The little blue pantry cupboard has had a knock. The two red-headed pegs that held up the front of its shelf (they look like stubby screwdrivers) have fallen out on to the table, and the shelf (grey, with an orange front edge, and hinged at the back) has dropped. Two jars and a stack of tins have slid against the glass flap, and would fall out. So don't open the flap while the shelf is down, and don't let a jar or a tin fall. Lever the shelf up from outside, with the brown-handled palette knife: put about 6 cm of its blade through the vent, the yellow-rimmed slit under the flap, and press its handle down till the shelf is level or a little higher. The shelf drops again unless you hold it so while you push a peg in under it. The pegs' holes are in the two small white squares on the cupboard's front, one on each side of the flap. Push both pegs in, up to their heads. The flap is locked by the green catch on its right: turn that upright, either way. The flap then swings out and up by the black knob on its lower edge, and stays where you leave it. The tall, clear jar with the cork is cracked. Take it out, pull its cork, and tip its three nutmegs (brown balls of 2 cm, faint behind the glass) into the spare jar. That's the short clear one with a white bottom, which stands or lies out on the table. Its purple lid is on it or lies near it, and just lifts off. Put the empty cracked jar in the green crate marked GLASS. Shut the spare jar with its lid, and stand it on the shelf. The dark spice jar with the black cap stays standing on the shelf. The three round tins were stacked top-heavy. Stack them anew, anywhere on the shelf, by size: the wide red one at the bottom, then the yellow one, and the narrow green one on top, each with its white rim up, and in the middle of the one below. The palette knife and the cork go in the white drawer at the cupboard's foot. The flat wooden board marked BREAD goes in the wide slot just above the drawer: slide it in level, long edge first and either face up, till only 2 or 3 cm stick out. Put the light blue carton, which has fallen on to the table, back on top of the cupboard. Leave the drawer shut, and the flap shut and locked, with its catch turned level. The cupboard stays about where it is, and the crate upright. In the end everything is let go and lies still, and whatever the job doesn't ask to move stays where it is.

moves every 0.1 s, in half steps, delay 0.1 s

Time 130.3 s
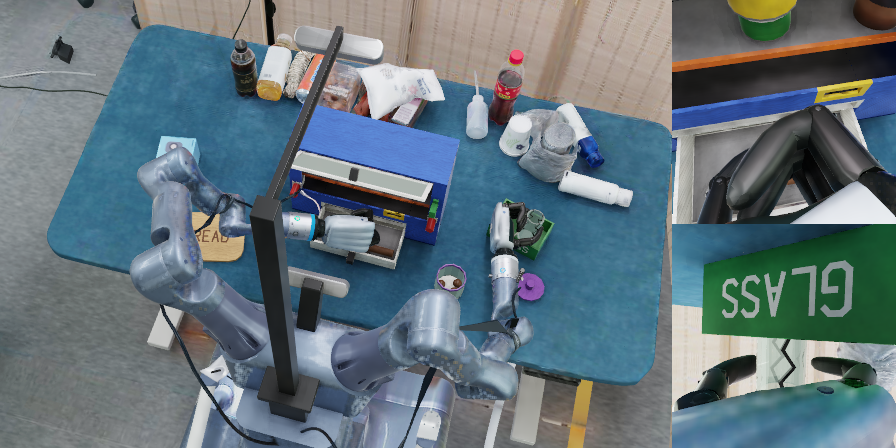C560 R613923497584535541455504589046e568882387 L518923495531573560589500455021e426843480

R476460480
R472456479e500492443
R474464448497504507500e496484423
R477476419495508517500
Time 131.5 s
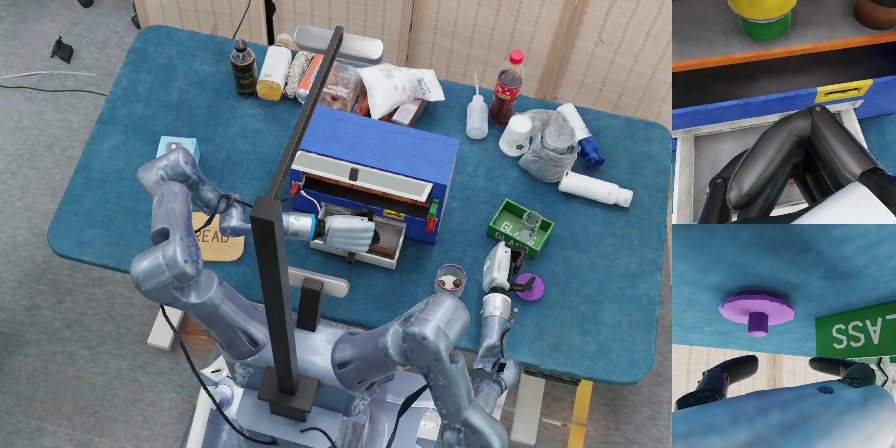C560 R607929470577557527466500594043e560878361 L518923495531573560589500455021e426843480

hold
hold
R517504483
R534510463
R529520470
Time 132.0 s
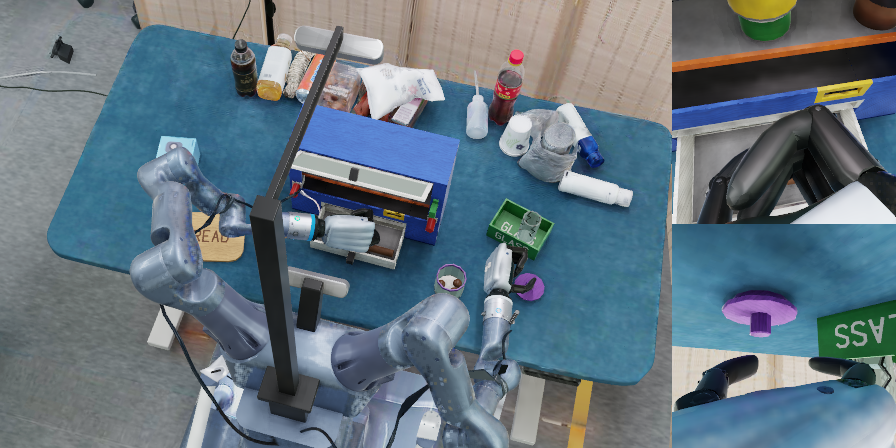C560 R610930467577558528466500594043e561878361 L518923495531573560589500455021e426843480

R514528485
R500532500
R498532502
R498522502
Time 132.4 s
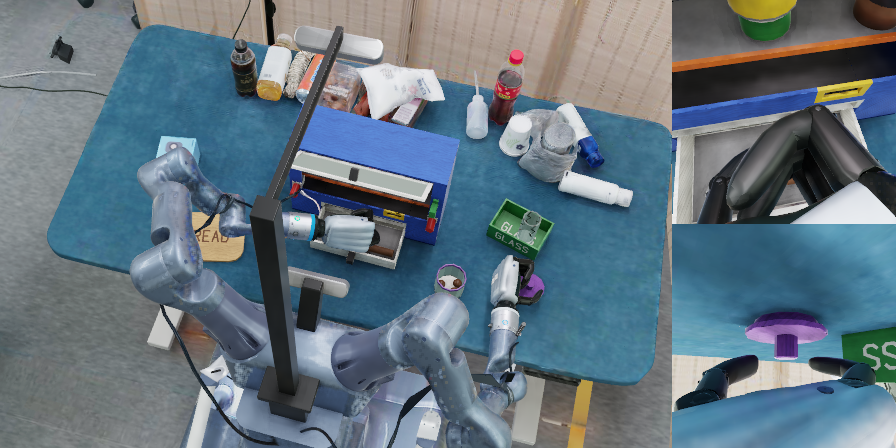C560 R612936465577558527467501594043e562878363 L518923495531573560589500455021e426843480

R498514502
R498506502500500500460e513498504
R498502502500500500460e512496500
R500502500500500502488
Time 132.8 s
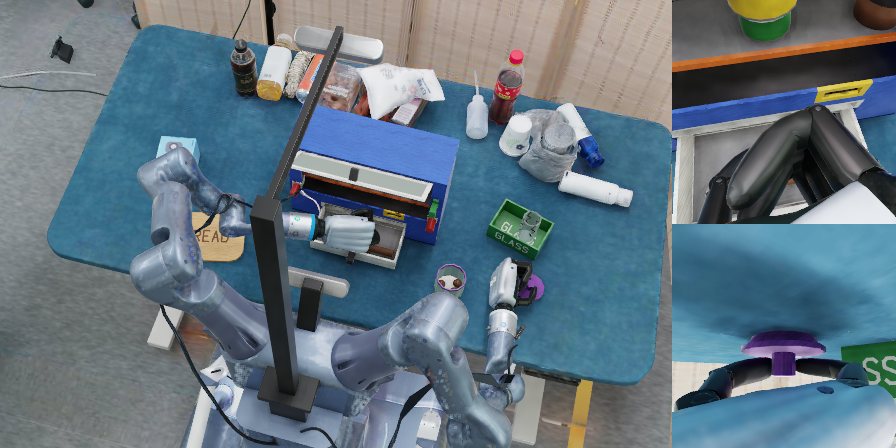C560 R612938465577557527467500594016e563879365 L518923495531573560589500455021e426843480

R500500500500500500488
R500500500500500500488
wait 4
R500488500
R500476500
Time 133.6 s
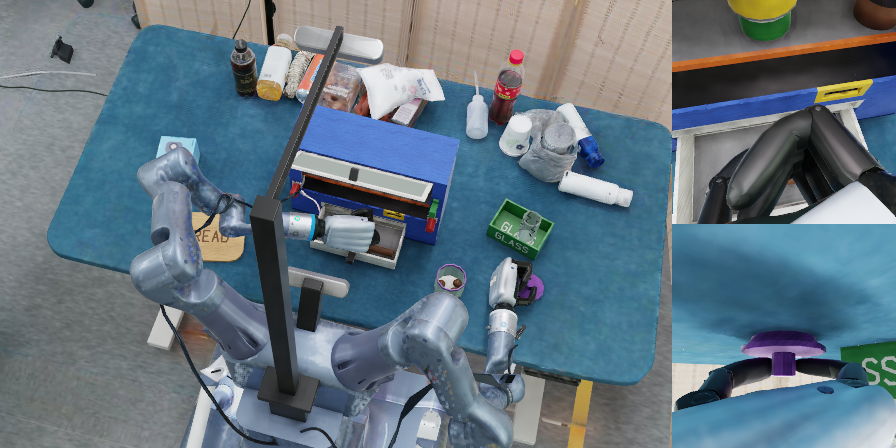C560 R612938465577558527467500594016e563879364 L518923495531573560589500455021e426843480

R498462498
R495454495
R455452496498498498490
R418458495498496498490
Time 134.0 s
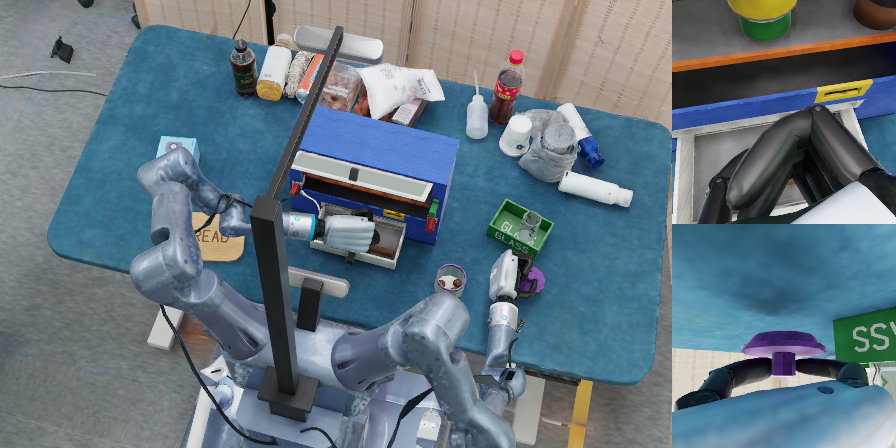C560 R608928466577557528466500594016e561876358 L518923495531573560589500455021e426843480

R396460497498496502490
R396460497498496502490
R392468498
R389476496500496502490
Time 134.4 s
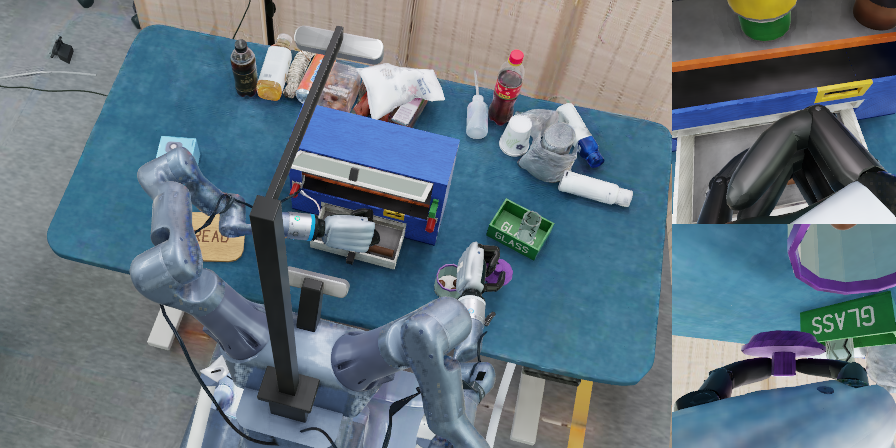C560 R589920466576558530463500593016e551874351 L518923495531573560589500455021e426843480

R396492499
R402506500500498500490
R443518498
R477528498499500506490
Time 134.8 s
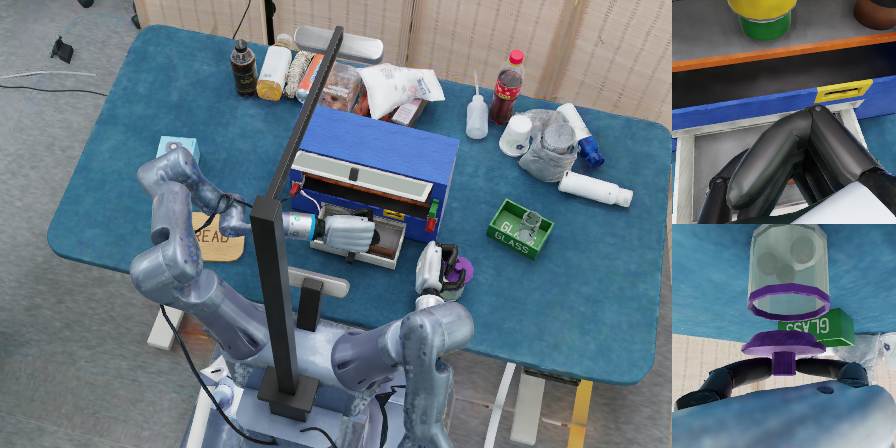C560 R567920466575557533460500592016e538874349 L518923495531573560589500455021e426843480

R498518498
hold
hold
hold
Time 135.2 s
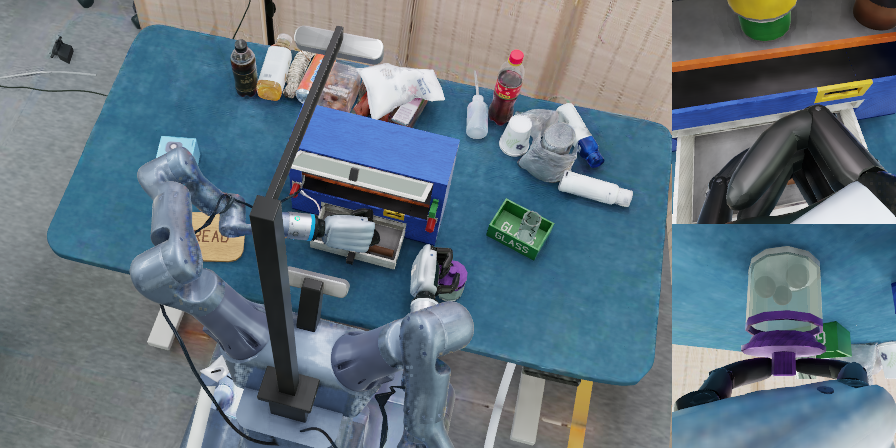C560 R567922465575558532460501592016e538874350 L518923495531573560589500455021e426843480

hold
R500502502
R501504504
R502510502
R502512500
R500512500
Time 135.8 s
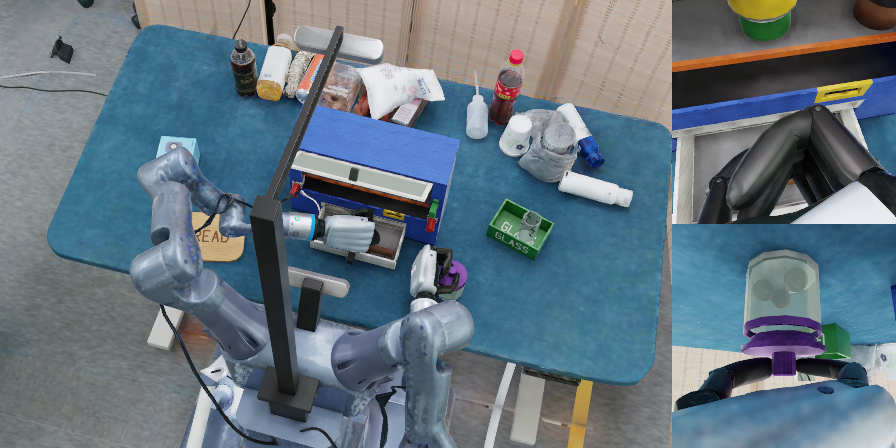C560 R567924466575558532460501592016e539875350 L518923495531573560589500455021e426843480

R500510502
R498512500
R498512500
R498506500
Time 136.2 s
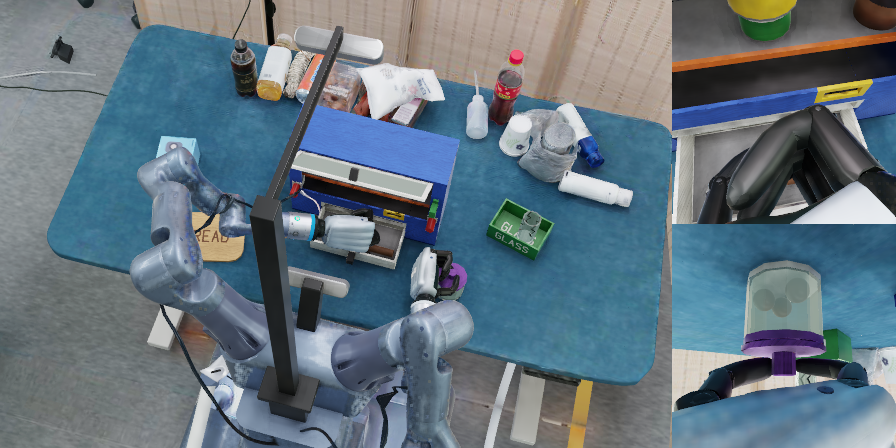C560 R568926466575557532460500592016e540875351 L518923495531573560589500455021e426843480

R498506500
R498506498
R500500500
hold
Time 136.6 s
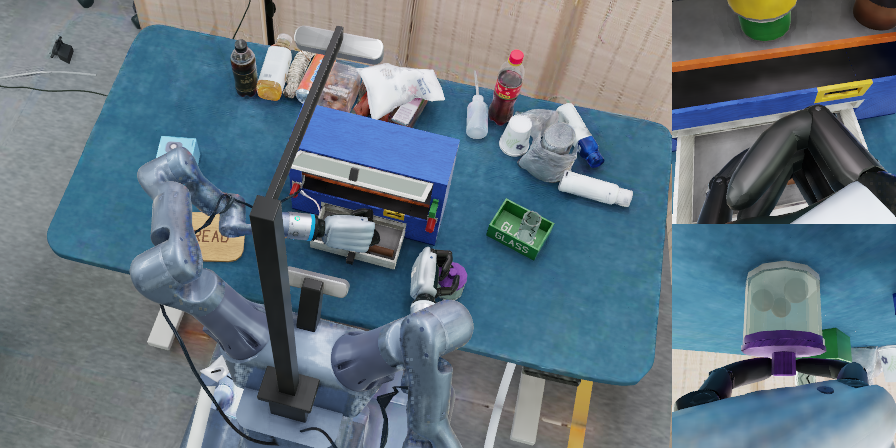C560 R567926466575558532460500592016e541875351 L518923495531573560589500455021e426843480

hold
hold
R500502498502500500521
R500502498502500500521
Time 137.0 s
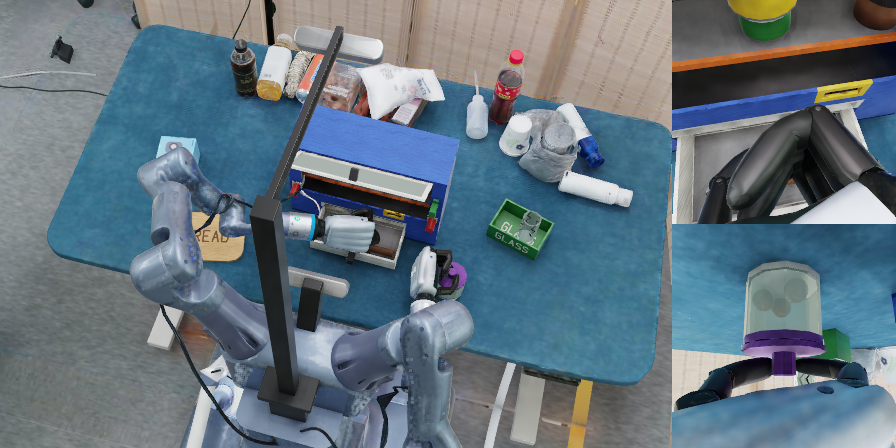C560 R568926466575558533460500592016e541875351 L518923495531573560589500455021e426843480

R500500500500500500514
R498498502500500500505
hold
hold
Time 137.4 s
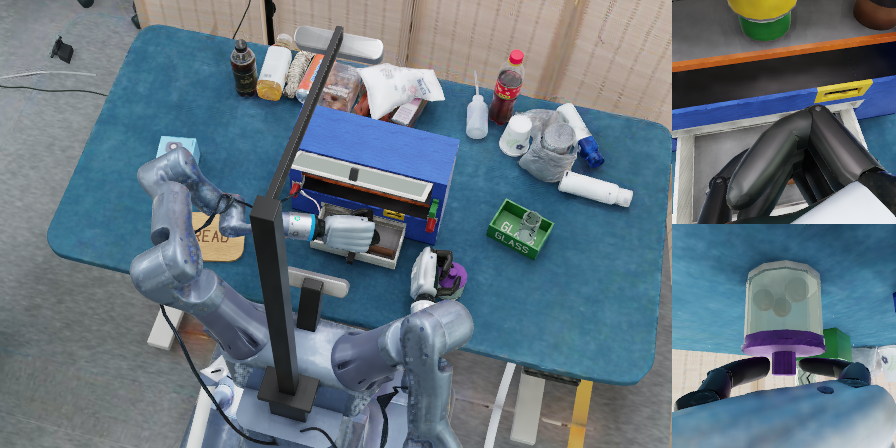C560 R568926466575558533460500592025e541875351 L518923495531573560589500455021e426843480

hold
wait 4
R500494500 L501480504511496494513
R500488498 L501460508524494489513
R502484498 L501454508524492489517
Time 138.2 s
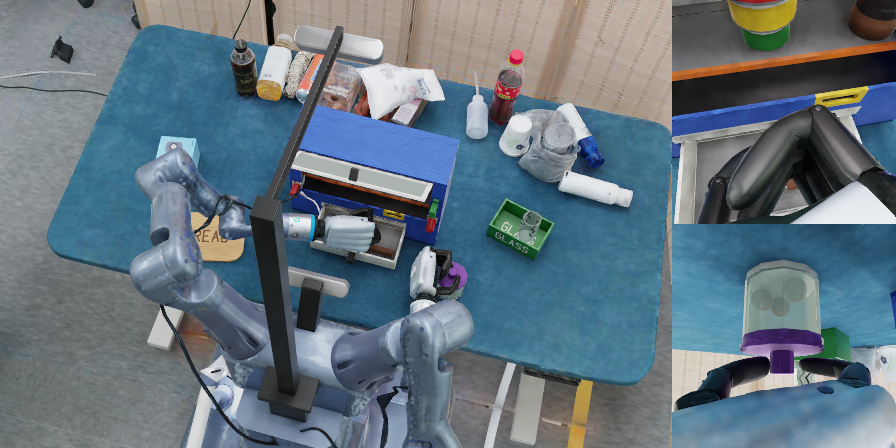C560 R567924466575558533460499592025e541875351 L519919496532566568590501456029e424845479

R504486497 L502454510524490489514
R502478498 L504442520538486483527
R502472498 L508432523549484477523
R502484498 L511430524550484474518
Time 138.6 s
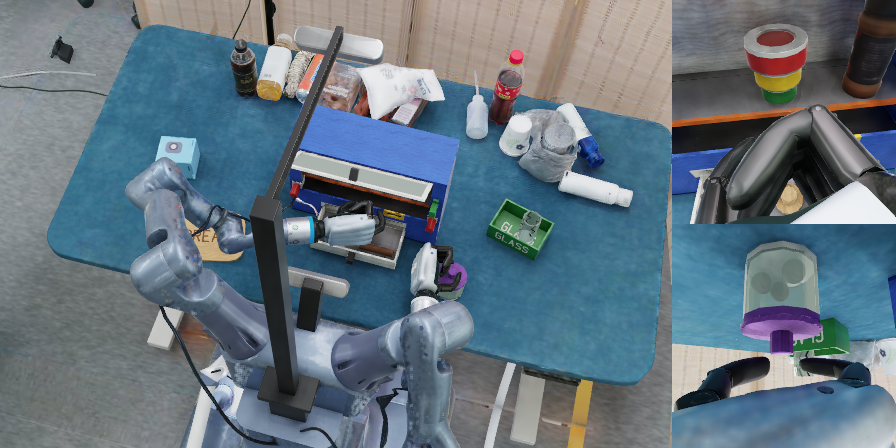C560 R567920466575558533460499592025e540874350 L520906500532539587593503464056e420851475

R501496496 L511430528552484474511
R501502496 L507458517530492484507
L504488501505498495500
hold
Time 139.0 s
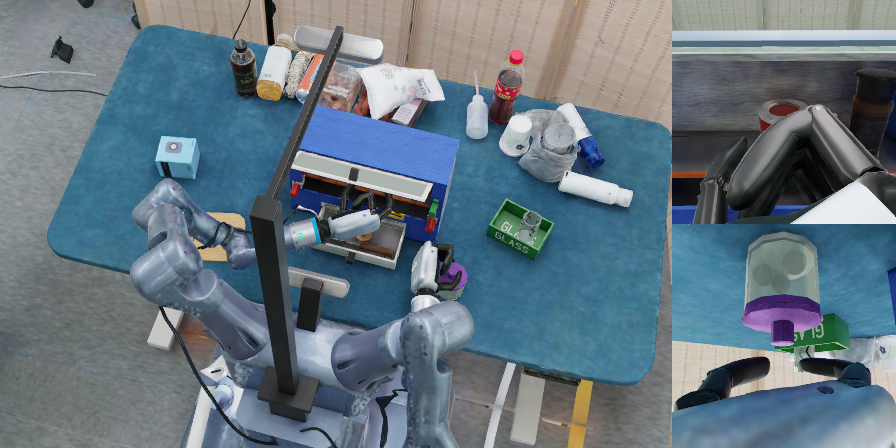C560 R567919466575558533460500592025e540873349 L521897503529515595596500471063e421859471

hold
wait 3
L503502514
L507502527
L512498532
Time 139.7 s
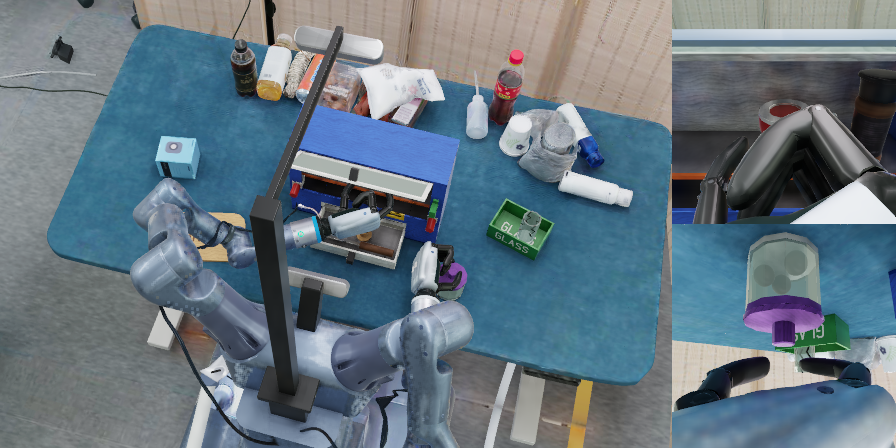C560 R567919466575558533460500592025e540873349 L521898506528515595596500472063e422858471

L514496530
L512498530
L512500530
L510498521
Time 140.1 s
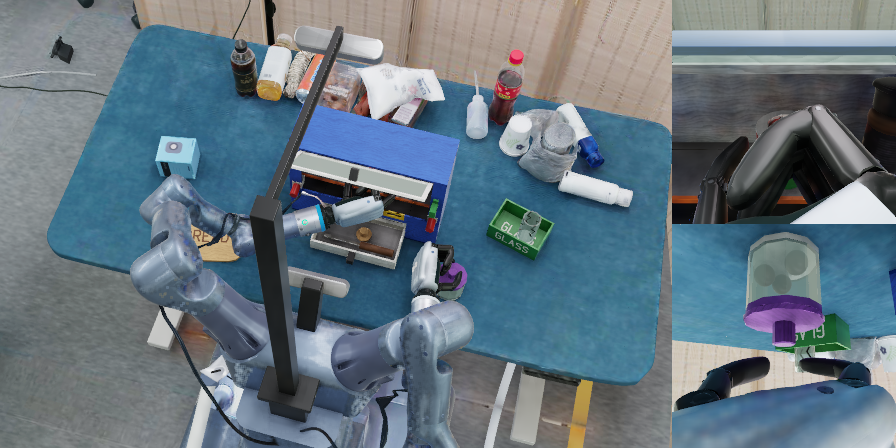C560 R567919466575558533460500592025e540873349 L523898513528515595596500472063e425857473

L508496513
L505498505502502498469
L502498500502502500469
L503500495500500500485
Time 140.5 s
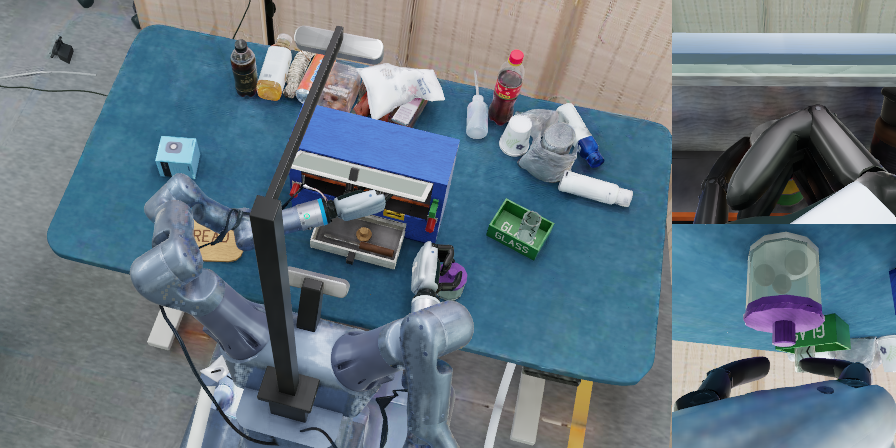C560 R567919466575558533460500592025e540873349 L524898515528514595596500471053e426857473

L502500498500500500488
L502500500500500500488
L502500500500500500488
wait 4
L500494498
L500488500
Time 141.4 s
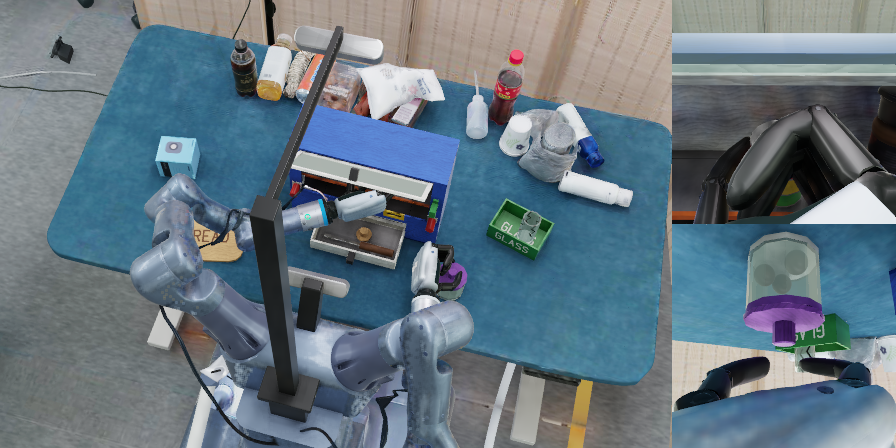C560 R567919466575558533460500592025e540873349 L525897514528515595596500471053e426857473

L498488502
L498494502
L477498508
L457498518
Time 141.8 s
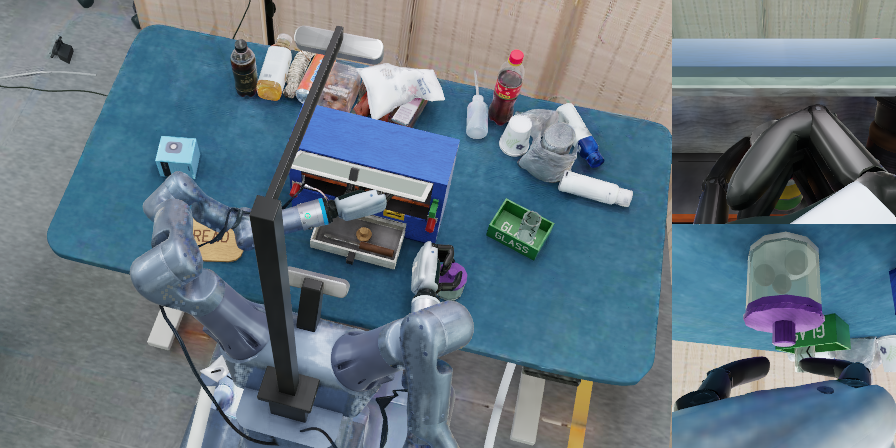C560 R567919466575558533460500592025e540873349 L524896514528515595596500471053e425856474

L445498522
L445498522
L445498522
L445498522
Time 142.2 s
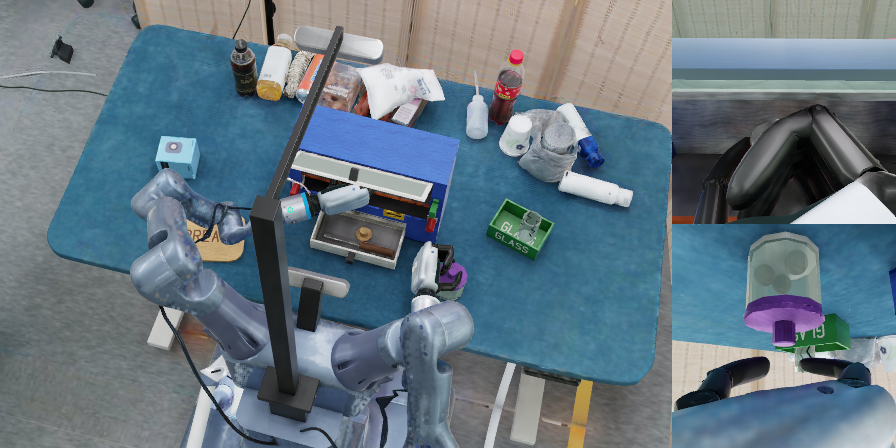C560 R567919466575558533460500592025e540873349 L513896519528515595596499471053e419853474

L445498520
L445498520
L466498512
L487498505
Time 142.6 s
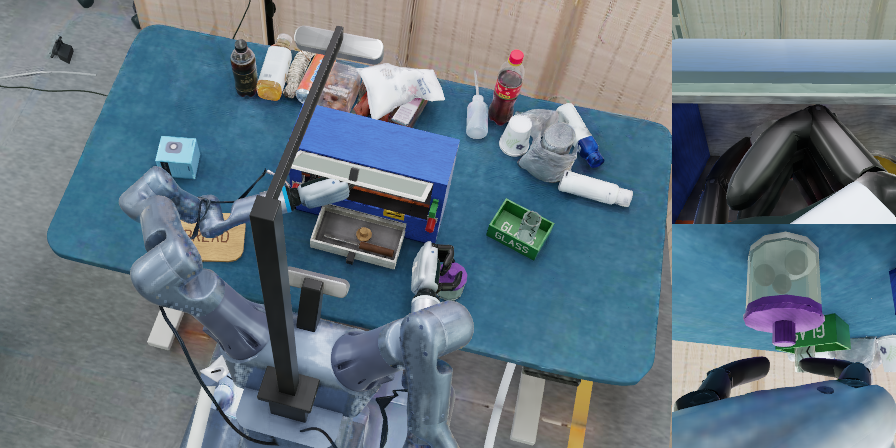C560 R567919466575558533460500592025e540873349 L504896523528515595596500472053e416853473

L498520498
L498542500
L501556496
L503554495
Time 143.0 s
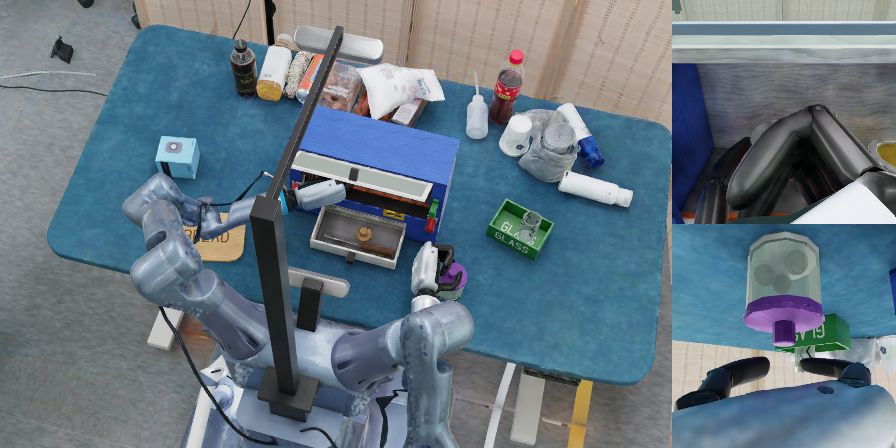C560 R568919466575558533460500592026e540873349 L503903523528515595596500472053e418857471

L501536496
L501520494
L500506498
L502502498
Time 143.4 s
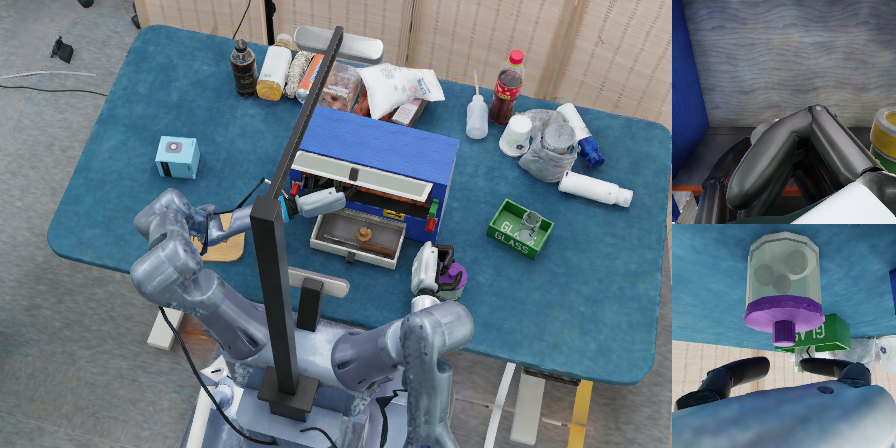C560 R568919466575558533460500592026e540873349 L503908523528514595596500472053e421863468

hold
hold
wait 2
L502500498498502500522
L502500498498502500522
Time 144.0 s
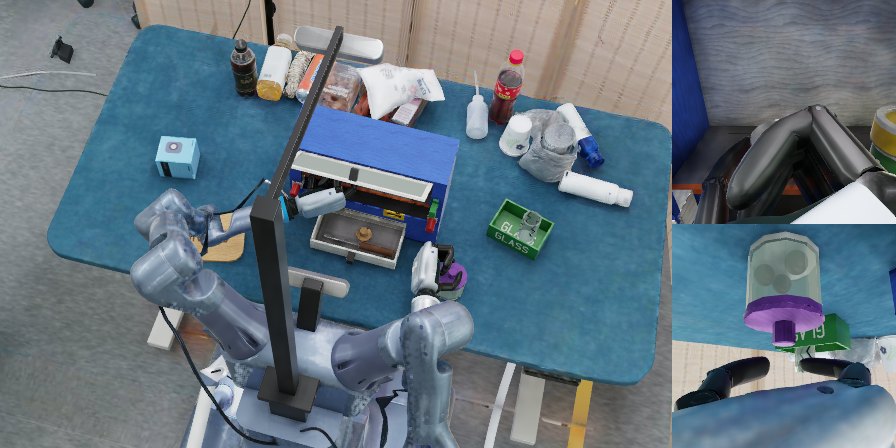C560 R568919466575558533460500592026e540873349 L503908522529515595596500471054e422863468

L498500500500500500513
L498502500500500500506
hold
hold
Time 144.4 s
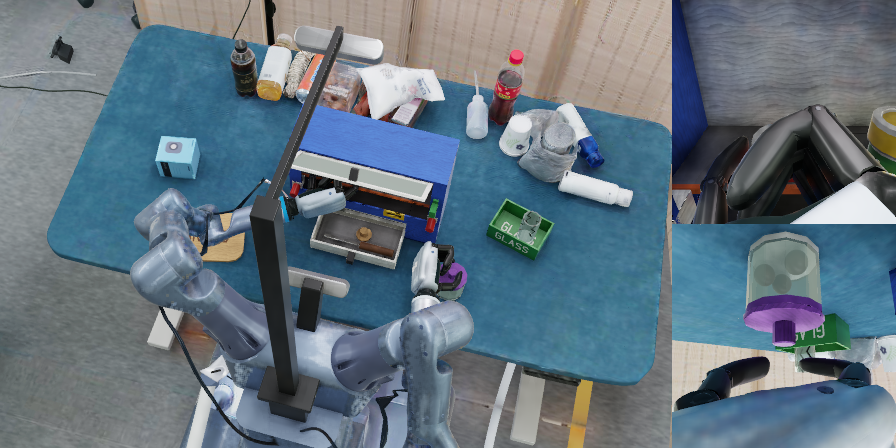C560 R568919466575558533460500592026e540873349 L503908523529515595596500471063e421863468

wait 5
L494498481
L489496461
L483496454
L482496457
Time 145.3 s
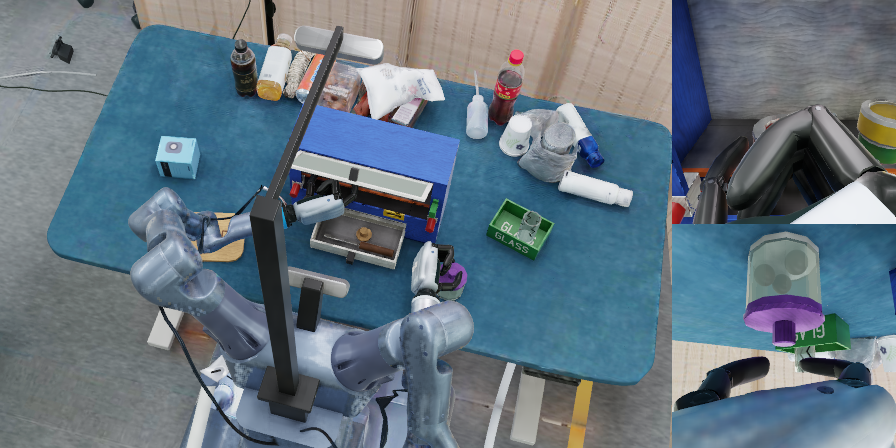C560 R568919466575558533460500592026e540873349 L502907516529515595596499471063e418862468

L485498462
L488500468
L522494474496500503500
L553488478492500503500
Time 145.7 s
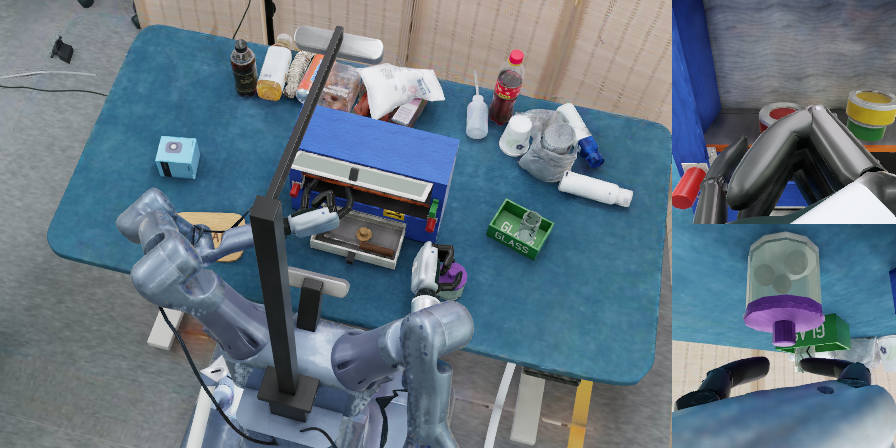C560 R568919466575558533460500592026e540873349 L501907508529516594596500471063e414860468

L570482481492500501496
L570486483490498502500
L571486479490500502500
L571486477490500502500
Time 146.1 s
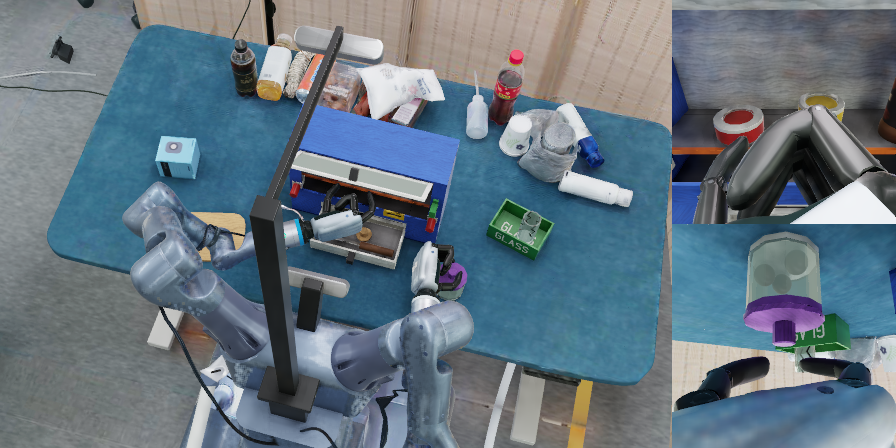C560 R568919466575558533460500592026e540873349 L515904504528522593596500471063e417859470

L547492503494500501500
L525498526
L512498541
L513496538
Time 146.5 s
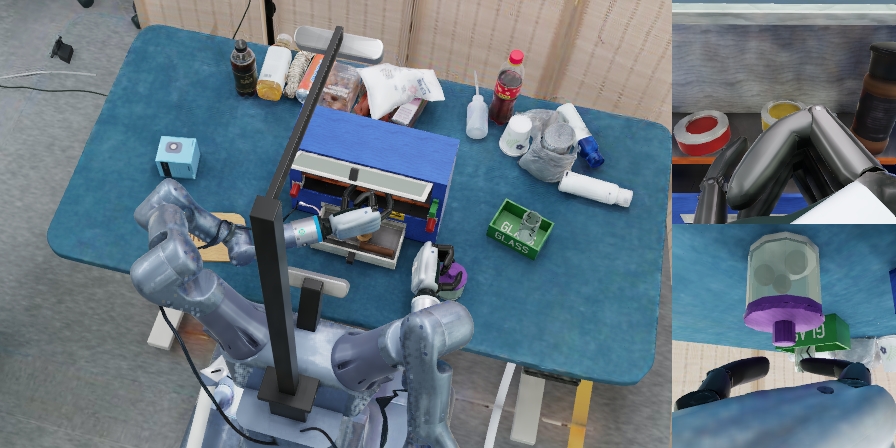C560 R568919466575558533460500592026e540873349 L522903507528525593596500471063e422858471

L513498536
L513498536
L511496524
L506494513
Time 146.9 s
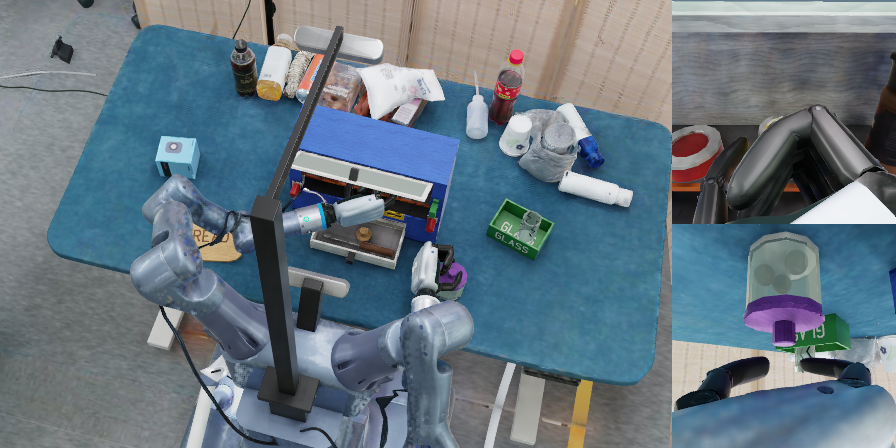C560 R568919466575558533460500592026e540873349 L524903514528525593596500471063e425857473

L505496503500500500464
L502496502500500500464
L502498502500500500488
L502496502500500500488
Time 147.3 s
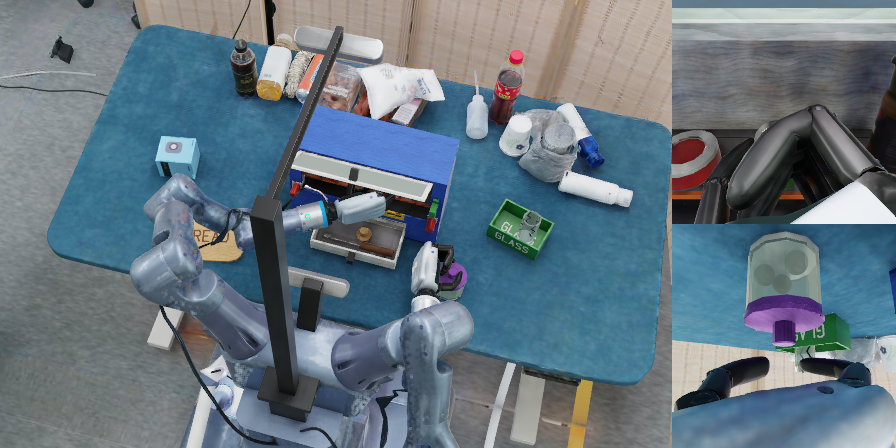C560 R568919466575558533460500592026e540873349 L524903515528525593596500471045e426857473

L500498502500500500488
hold
L500496502
L500496502
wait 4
L500492502
L500486502
L500490502
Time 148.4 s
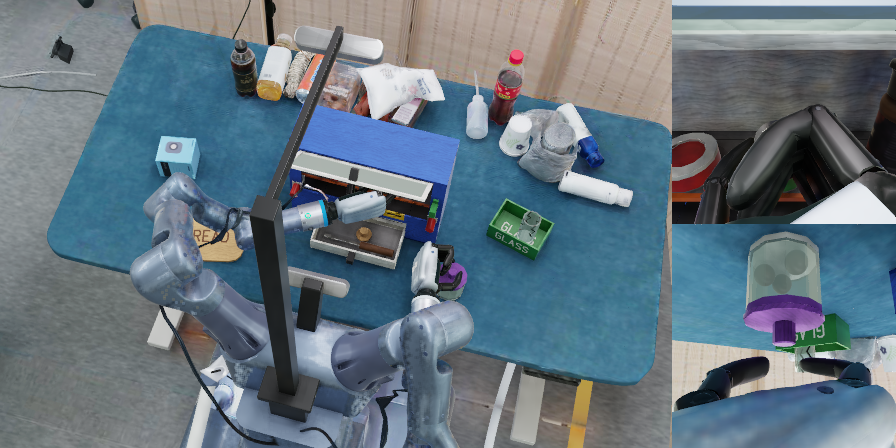C560 R568919466575558533460500592026e540873349 L524902515528525593596500471045e426856473

hold
L479500508504500499490
L458500514508500499490
L445502520508500499490
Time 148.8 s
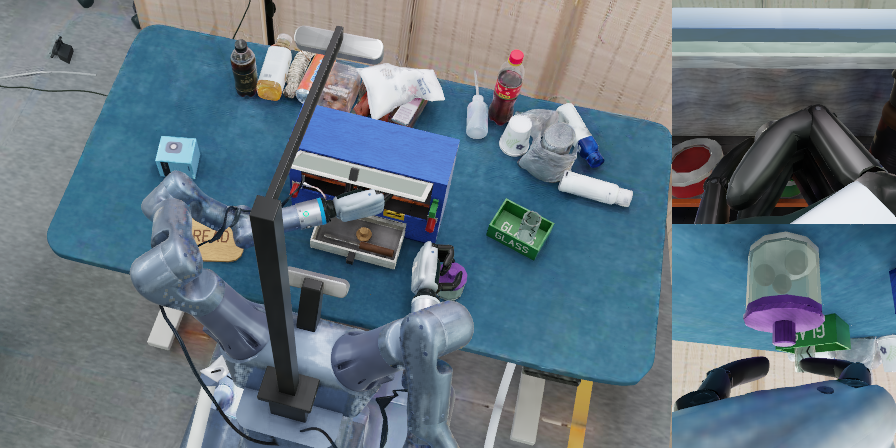C560 R568919466575558533460500592026e540873349 L521901516528522593596500471045e424856473

L447500520508500499490
L445500520508500499490
L446502518508500499490
L446500518510500498490
